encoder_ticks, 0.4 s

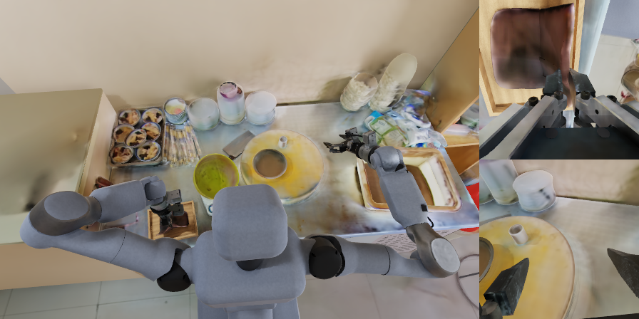R joints -110 10 82 100 70 -36 -25, 540 -435 230, 74 34 -58, 41 -91 -1, 88. L joints 77 47 -24 -133 -59 26 38, 232 312 104, -11 -1 -99, -98 -15 11, 9. Camera -161 25 1273, 51 -2 -86, -7 -100 -1
800,2164,2982,3182,2843,1641,1759,88,2926,2587,1780,539,1374,2341,2482,9

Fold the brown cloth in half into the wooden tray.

800,2164,2982,3182,2843,1641,1759,88,2937,2611,1821,499,1360,2315,2426,0
